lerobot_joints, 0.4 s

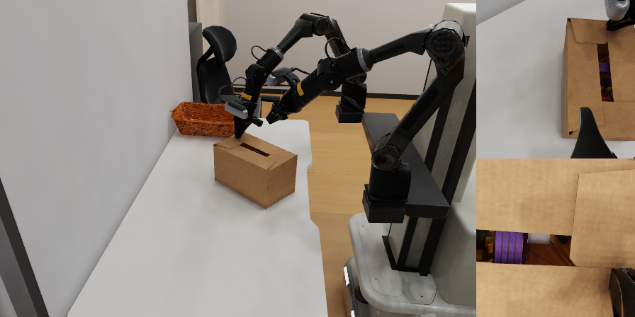R joints 34 125 -85 -2 33 -25, 406 -38 160, 27 17 -95, 83 -54 14, 0. L joints -22 67 -35 -29 18 34, 282 153 317, 57 -40 -72, -57 -82 0, 39. Camera 276 1183 758, 9 -87 -49, -99 -11 0
{"right_j1.pos": 34.1, "right_j2.pos": 124.9, "right_j3.pos": -84.5, "right_j4.pos": -2.3, "right_j5.pos": 32.8, "right_j6.pos": -25.4, "right_grip.pos": 0, "left_j1.pos": -22.1, "left_j2.pos": 66.8, "left_j3.pos": -35.1, "left_j4.pos": -28.5, "left_j5.pos": 18.1, "left_j6.pos": 34.3, "left_grip.pos": 39}

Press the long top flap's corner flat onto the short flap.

{"right_j1.pos": 34.0, "right_j2.pos": 121.3, "right_j3.pos": -86.1, "right_j4.pos": -1.9, "right_j5.pos": 38.5, "right_j6.pos": -25.5, "right_grip.pos": 0, "left_j1.pos": -22.1, "left_j2.pos": 66.8, "left_j3.pos": -35.1, "left_j4.pos": -28.5, "left_j5.pos": 18.1, "left_j6.pos": 34.3, "left_grip.pos": 40}
